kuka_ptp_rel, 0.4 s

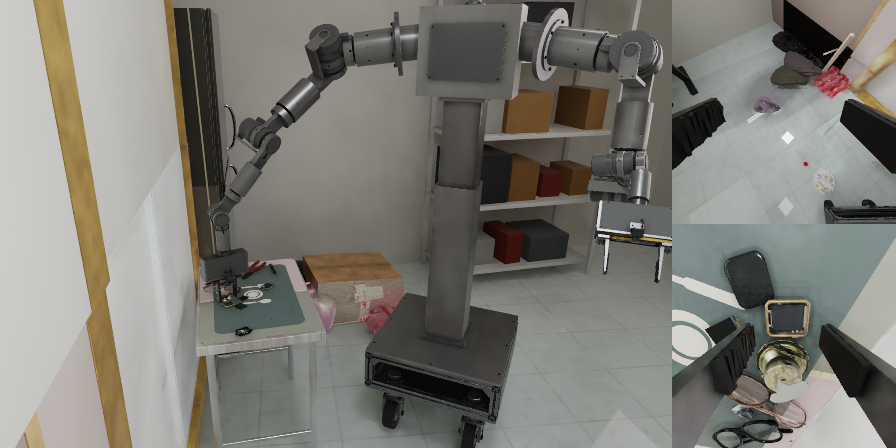R joints 133 -48 -89 14 34 40 -100, 503 -712 41, 0 0 -100, 86 -51 0, 53. L joints 79 78 -88 -104 8 72 -17, 621 522 437, 72 0 -69, -1 -100 -1, 96. Torso joints 288. Base. Camera 1842 358 930, -85 -40 -34, -42 91 0

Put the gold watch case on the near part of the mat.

R: PTP_REL {A1 0.77, A2 -0.67, A3 -5.90, A4 0.64, A5 6.18, A6 0.29, A7 -0.96}
R: GRIP(53.0)
L: PTP_REL {A1 -0.21, A2 -0.09, A3 0.08, A4 -0.35, A5 -0.09, A6 0.58, A7 0.02}
SET_torso({t1 -2.2})
